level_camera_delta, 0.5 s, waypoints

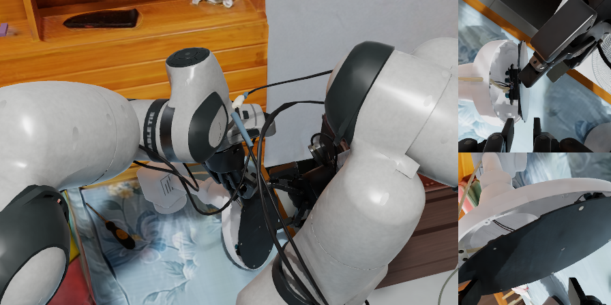R 78 831 706, -87 48 -12, 49 81 -33, 89. L 22 762 684, 25 97 6, 75 -15 -65, 24. Camera 915, 0 68 73, 100 0 0

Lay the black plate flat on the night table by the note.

R505508488498499499500 L500502501500499499501
